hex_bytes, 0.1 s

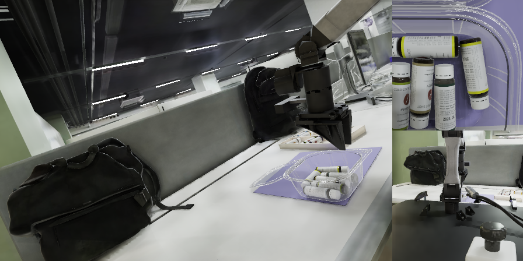R 318 194 473, -10 98 17, 85 -1 52, 33. Camera 300, -2 6 100, 93 38 0

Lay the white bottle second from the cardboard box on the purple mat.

8137F789780380D8038B1
